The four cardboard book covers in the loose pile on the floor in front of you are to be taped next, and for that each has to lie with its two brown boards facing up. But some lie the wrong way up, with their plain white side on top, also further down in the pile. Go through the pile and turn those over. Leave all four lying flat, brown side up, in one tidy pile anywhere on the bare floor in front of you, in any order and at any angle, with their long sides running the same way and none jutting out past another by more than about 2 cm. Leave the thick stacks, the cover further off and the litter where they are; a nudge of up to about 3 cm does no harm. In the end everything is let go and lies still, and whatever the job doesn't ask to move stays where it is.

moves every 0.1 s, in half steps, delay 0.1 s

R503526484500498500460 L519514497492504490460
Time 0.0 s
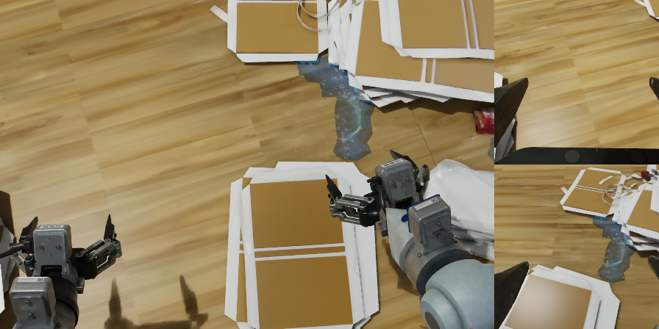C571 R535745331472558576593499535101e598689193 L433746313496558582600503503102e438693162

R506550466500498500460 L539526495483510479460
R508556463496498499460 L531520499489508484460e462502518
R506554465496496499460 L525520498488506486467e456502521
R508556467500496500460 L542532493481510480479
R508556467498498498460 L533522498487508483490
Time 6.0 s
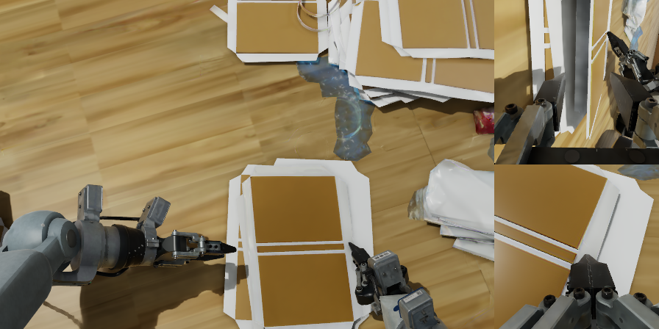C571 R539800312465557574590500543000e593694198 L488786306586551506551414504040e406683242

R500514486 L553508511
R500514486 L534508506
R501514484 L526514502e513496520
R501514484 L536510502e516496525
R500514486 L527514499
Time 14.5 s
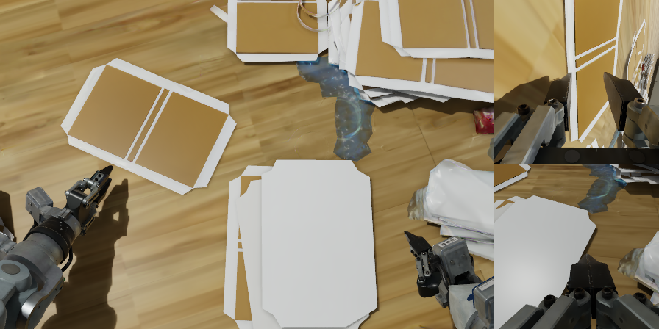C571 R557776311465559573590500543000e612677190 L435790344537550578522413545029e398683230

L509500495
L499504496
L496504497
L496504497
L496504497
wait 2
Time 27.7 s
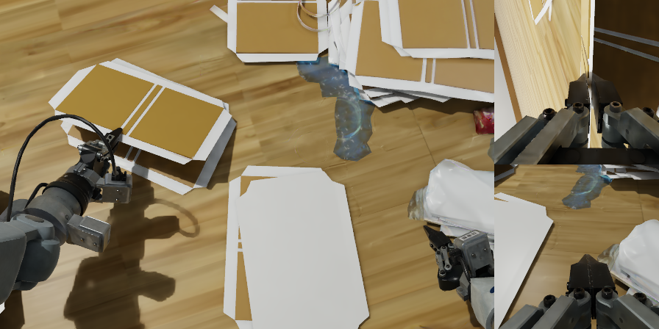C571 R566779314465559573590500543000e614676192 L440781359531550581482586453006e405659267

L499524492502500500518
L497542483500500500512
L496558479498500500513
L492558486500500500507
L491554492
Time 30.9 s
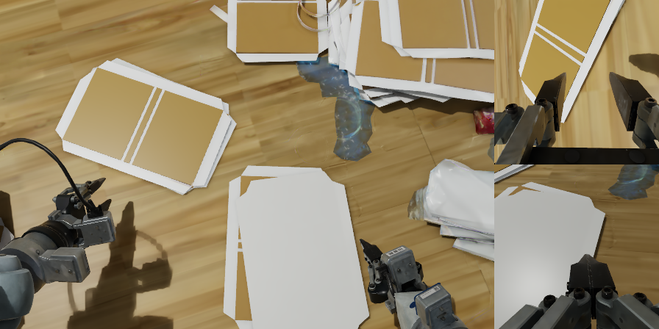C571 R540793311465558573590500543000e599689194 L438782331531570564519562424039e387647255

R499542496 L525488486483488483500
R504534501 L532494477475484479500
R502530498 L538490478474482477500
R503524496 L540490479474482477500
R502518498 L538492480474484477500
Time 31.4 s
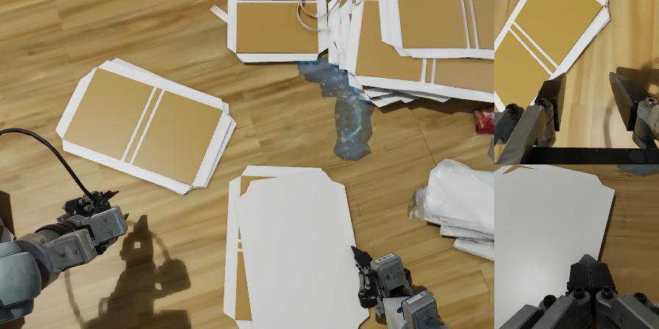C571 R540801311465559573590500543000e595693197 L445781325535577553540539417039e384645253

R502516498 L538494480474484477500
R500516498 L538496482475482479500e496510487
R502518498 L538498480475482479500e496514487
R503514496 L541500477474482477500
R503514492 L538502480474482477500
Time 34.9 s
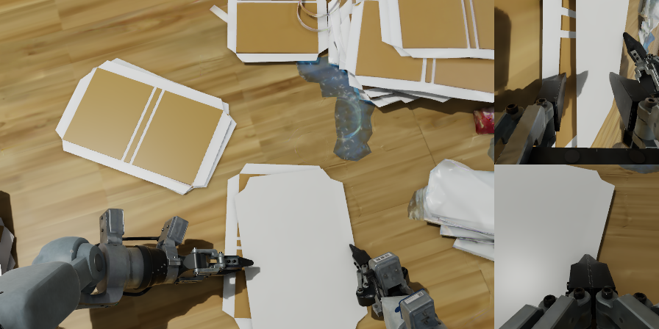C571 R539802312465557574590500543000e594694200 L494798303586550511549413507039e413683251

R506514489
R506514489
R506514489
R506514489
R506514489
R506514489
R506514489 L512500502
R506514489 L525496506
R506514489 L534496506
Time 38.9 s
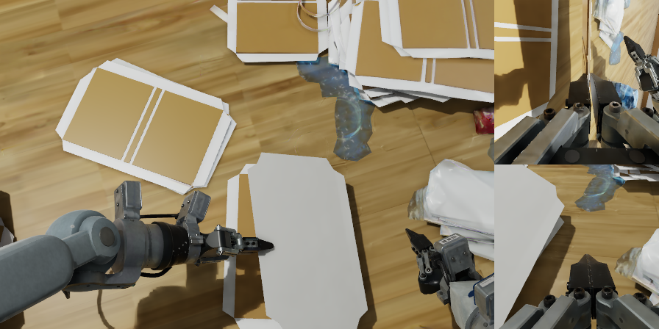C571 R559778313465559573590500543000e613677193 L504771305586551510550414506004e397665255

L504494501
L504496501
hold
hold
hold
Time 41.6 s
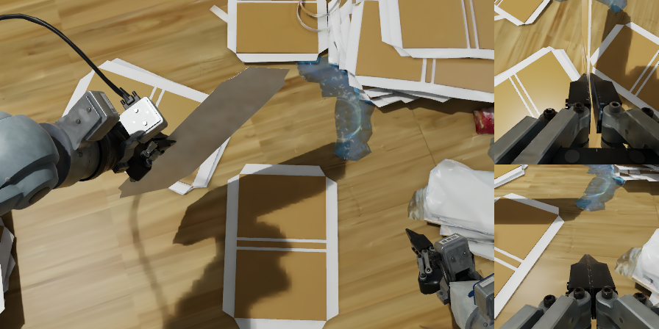C571 R559778313465559573590500543000e613677193 L467736337546579540554511417004e380626253

L458520531529516521496
L462526530527518521496
L460530530527516521496
L463538528527516521496
L461544526526516523496
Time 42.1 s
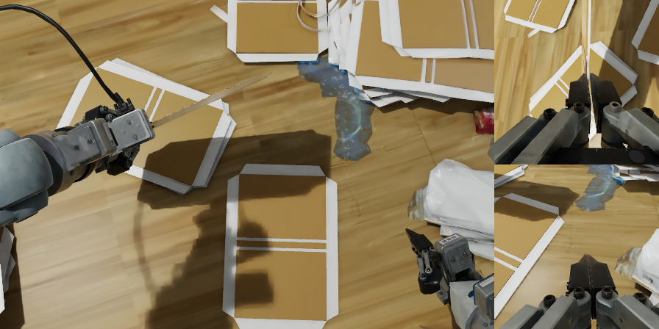C571 R559778313465559573590500543000e613677193 L458742345539575554535542416004e381628254

L461548526528516523496e507534505
L463550526529516521496e508540503
L463556524527516521496
L463558524527516521496
L464564522527516521496
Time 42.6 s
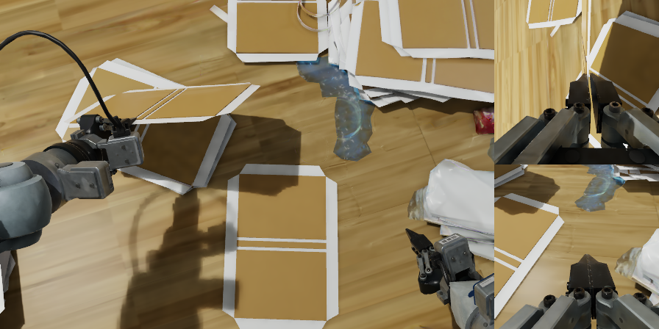C571 R559778313465559573590500543000e613677193 L451754352535565567511568427004e385636257

L462568522526516523496
L464570522526516523496
L462570522528516523496
L462572520528516523496e538578503
L462572520526514523496e543584497
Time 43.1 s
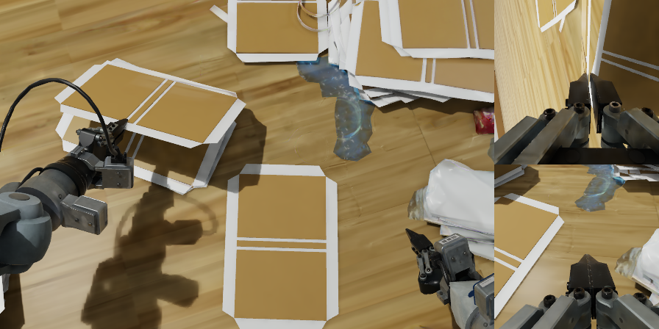C571 R559778313465559573590500543000e613677193 L445770358536554576486584448004e393649261

L471544513516506513496
L483526507505500505496
L491518507
L499518504
L495514503
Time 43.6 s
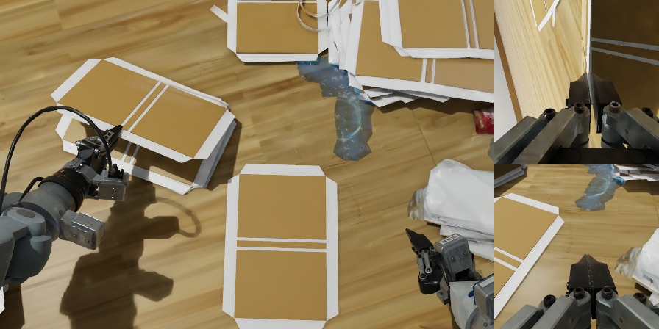C571 R559778313465559573590500543000e613677193 L442779359535551579479586454004e399660261

L495508503502500500514
L496504501502500500510
L493520493500500500519
L491540484500500500512
L489556482500500500513
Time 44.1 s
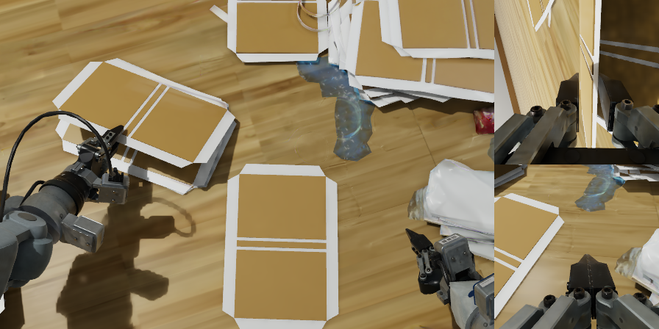C571 R559778313465559573590500543000e613677193 L441784358536550579480586454023e402664260

L486560485502498500507
L485554493
L485552493
L480526484
L475504471
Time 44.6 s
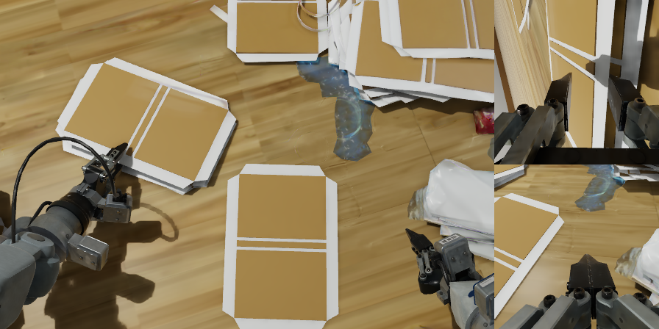C571 R559778313465559573590500543000e613677193 L440796354536550579480587454029e409674257

L471494458
L480494454
L485494459
L492496476
L496470487e462472487
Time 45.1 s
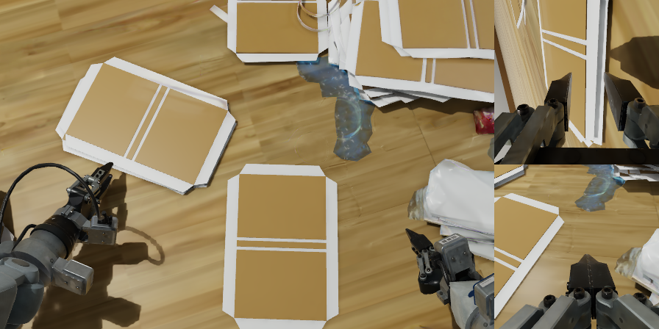C571 R559778313465559573590500543000e613677193 L434795345535550579480587454029e402671254

L497442491e443448488
L496454499
L510482502
L507500497
hold
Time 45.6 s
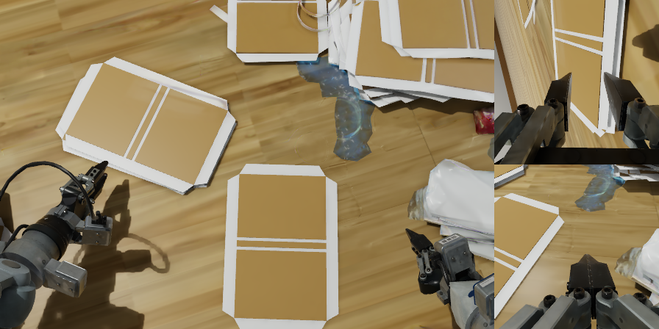C571 R559778313465559573590500543000e613678193 L434788344535550579480587454029e395665253

hold
R469508501500494500500 L507500493489494494510
R440516504498490498500 L514498488478488488510
R442514504498492500500 L517490493482490487507
R444514507498492500500 L521490494484492487500
R438524506498490498500 L519496485478488486500
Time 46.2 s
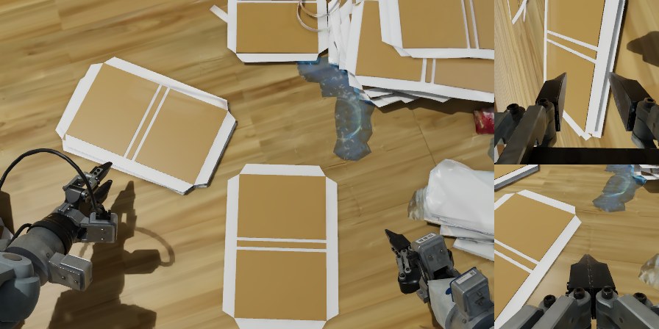C571 R549782313462561569587499549000e610682196 L437788341533558574490580441038e393661253

R444518505500492500500 L517492493482490487500
R451528504498494500500 L519490493482490487500
R447540503498492500500 L518494489478486486500
R451532504498492500500 L517492493484490487500
R467544502498492500500 L519492493484490487500
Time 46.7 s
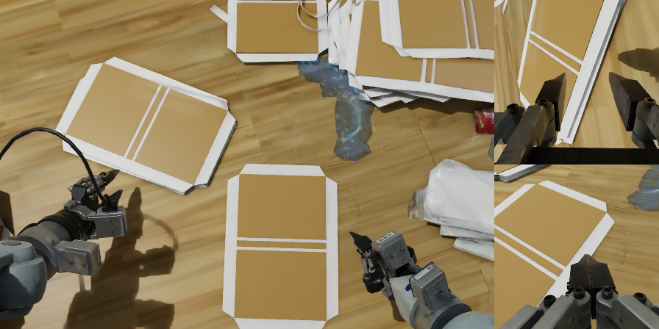C571 R535789314457562566584500555000e605688201 L442787338534567566506568427038e390657253

R473558503498490500500 L515496486478486486500
R480552501496494497500 L515494495484490489500
R492538501 L517494493482490487500
R496530501 L521496485474486483500e492498490
R498526500 L524492488473484481500e492498488
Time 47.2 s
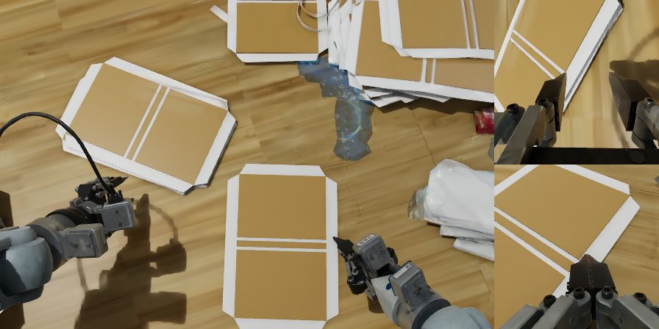C571 R532800314455563563581500558000e600693207 L446788334536576555522550416038e388655252

R498518500 L524492488471482481500
R496514501 L523494486471482483500
R496514501 L522492488472482483500
R496514501 L522494488473484481500
R496518497 L522496488473484481500
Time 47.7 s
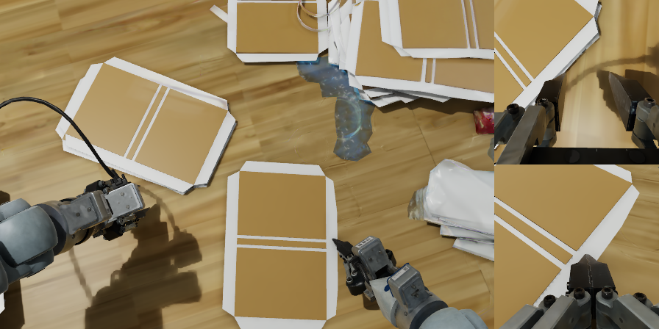C571 R532803315455563564581500558000e598694208 L453786328542582539542520412038e388655252

R499516494 L520496491472482483500
R502516490 L520498487471484483500
R502516488 L522498488472484483500
R502516488 L518500491472482483500e509520497
R502516488 L521502485471482483500e511522496
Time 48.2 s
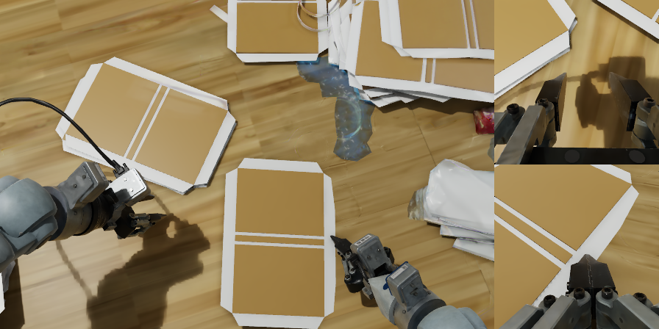C571 R531803316454562564581500558000e597695209 L459786324551583523556489418038e390657253

R502516488 L518500489472482483500
R502516488 L520500489472482483500
R502516488 L518502489471482483500
R502516488 L518504487471484483500
R502516488 L516504489472482483500
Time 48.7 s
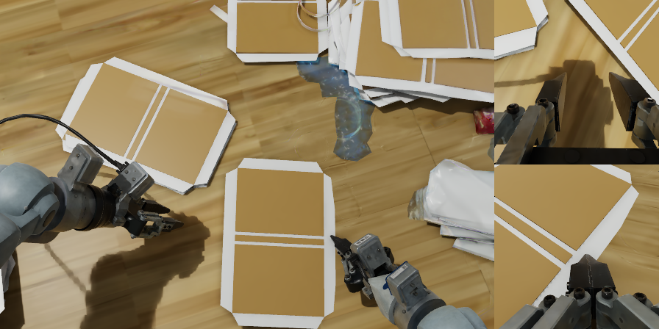C571 R531803316454562564581500558000e597695209 L466785320562578510562458434038e394662254

R502516488 L518504489472482483500
R502516486 L518506487471482483500
R502516486 L518506489470482485500
R502516486 L516508489470482485500
R502516486 L518508491471482483500
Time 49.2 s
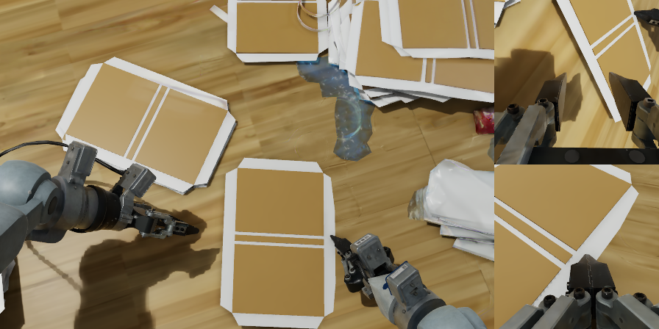C571 R531803316454562564581500558000e597695209 L473785316574568500562433459038e401668256

R502516486 L518512491471482483500
R502516486 L505510497483488491500
R502516486 L502512498487490494500
R502516486 L509506497481488491500
R502516486 L511510494481490491500
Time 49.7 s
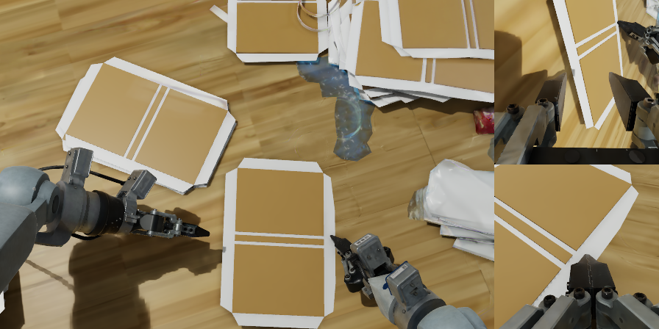C571 R531803316454562564581500558000e597695209 L478786313581558496556420480038e409674257

R502516486 L502508498491494494500
R502516486 L498510502490492496500
R502516486 L502510498487490494500
R502516486 L509514497485490491500
R502516486 L504516499485490493500
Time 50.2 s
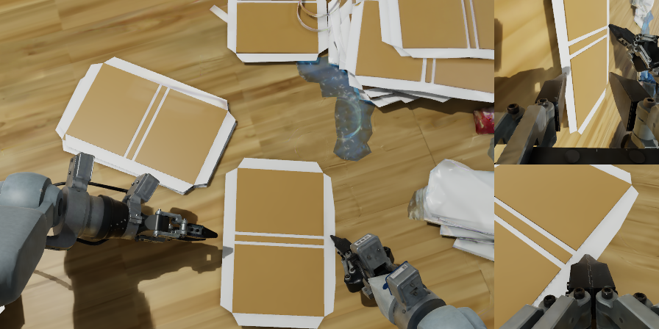C571 R531803316454562564581500558000e597695209 L481787313586550496550414493038e416679259

R502516486 L496514499492494499500
R502516486 L488510500
R502516486 L492504501
R502516486 L496502499
R502516486
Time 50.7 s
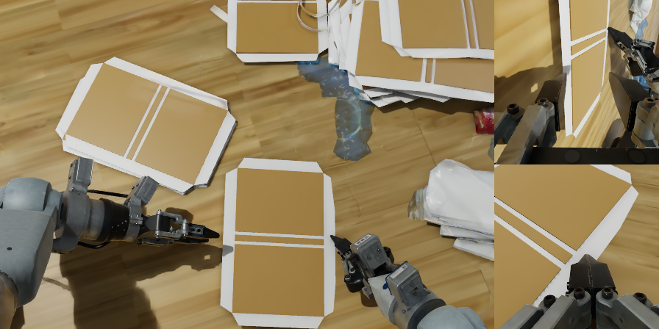C571 R531803316454562564581500558000e597695209 L480789313587550496550413498038e422682259

R502516486 Le505496507
R502516486 Le505496507
R502516486 L495504495
R502516486 L502500502
R502516486
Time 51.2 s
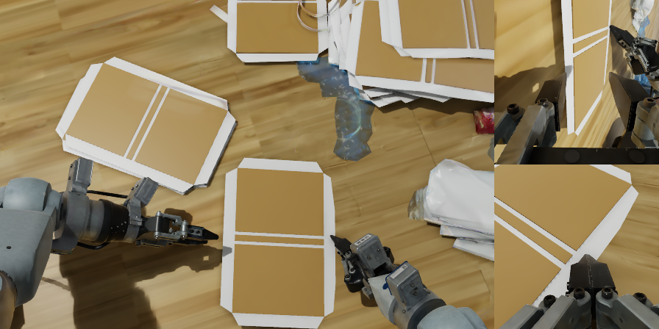C571 R531803316454562564581500558000e597695209 L480789312586550496550413497038e422681260

R502516486
R502516486
R502516486
R502516486
R502516486
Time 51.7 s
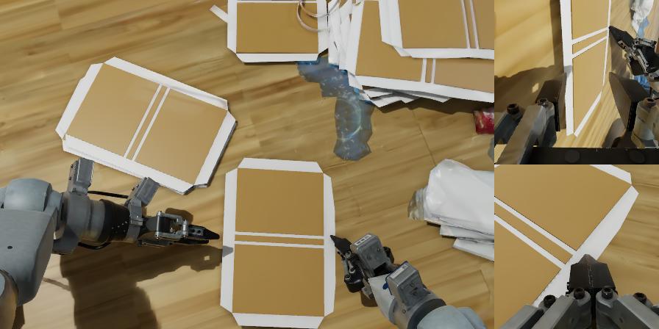C571 R531803316454562564581500558000e597695209 L480789313587550496550413498038e423681260

R502516486
R502516486
R502514486 L515524509500498510500
R502514486 L531548520501496520500
R502514486 L532526512498498510500
R502514486 L530510501
R502514486 L515520496
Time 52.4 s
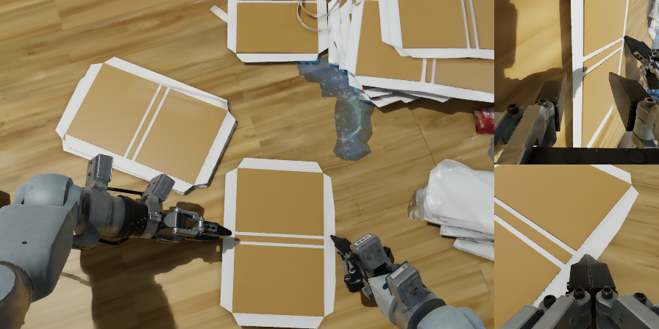C571 R531803316454562564581500558000e597695209 L485795316582557498557418499038e426682261

R502514486 L521520494
R502514486 L527514495
R502514486 L523508496
R502514486 L527502497
R502514486 L527496497
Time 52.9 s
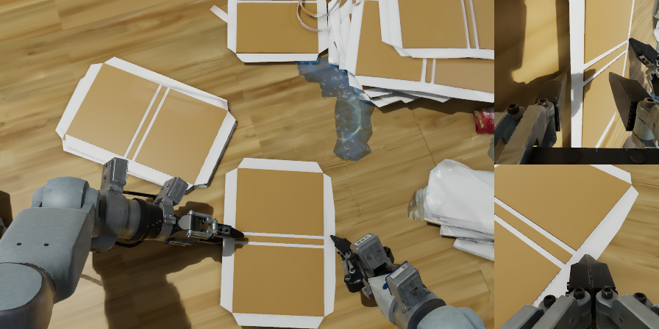C571 R531803316454562564581500558000e597695209 L491798315582557498557418499038e430684261

R502514486 L523494498
R502498486 L518470499501500492495
R502484486 L520444499501502484495
R518444489 L520430499500502486482
R532404502 L525426498500500490485
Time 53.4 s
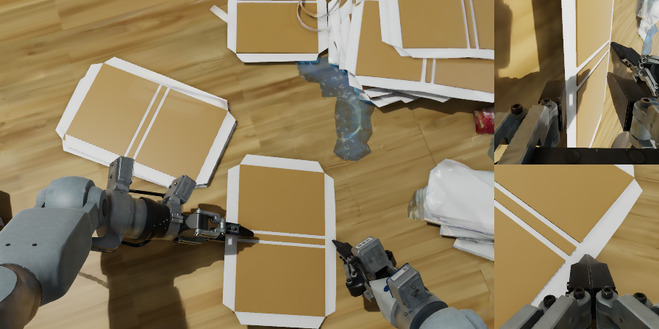C571 R533800313455565562581500558000e601692206 L495790315585553498553415499030e423681261

R543408508 L525446496499500492470
R542428503 L523472494499502496477e487478514
R545444498 L513490494498502498488e497480518
R529464499 L501498494
R531470499 L501500496
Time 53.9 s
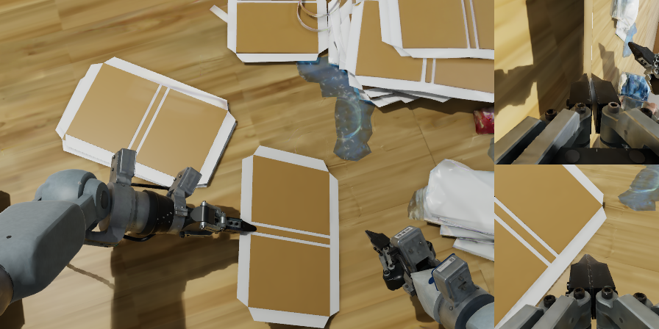C571 R545783314456564563581499558000e613682202 L498783315587549497549413499003e416676262

R541470497
R536478502
R510488502 L496482497e478474510
R494496497 L494466499e463460512
R496496499 L492470499
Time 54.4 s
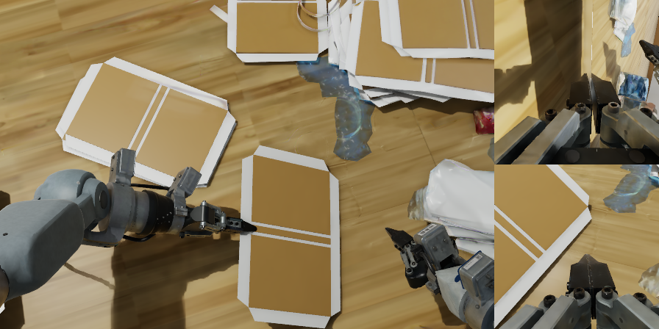C571 R550780313455564563581500558000e617678200 L497780315587550498550413499003e414673263

L501472496
L501474496
L500474500
L502476502e487470514
L502480500e493470519
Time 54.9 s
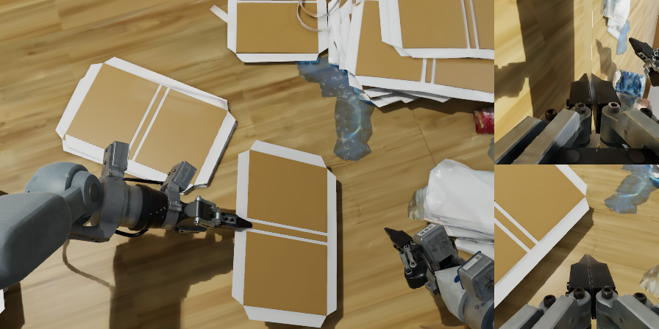C571 R550779313455564563581500558000e617678200 L497774315587549498549413500003e408667263

L497486495
L499486496
L498484500
L500488500e496478513
L500494500e502482513
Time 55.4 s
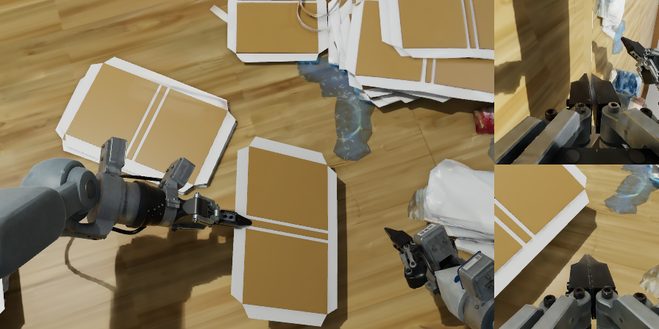C571 R550779313455564563581500558000e617678200 L496770315587549498549413499003e406663266

L501500496
L502500498
hold
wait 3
L477496518500484500497
L453492539500470500497
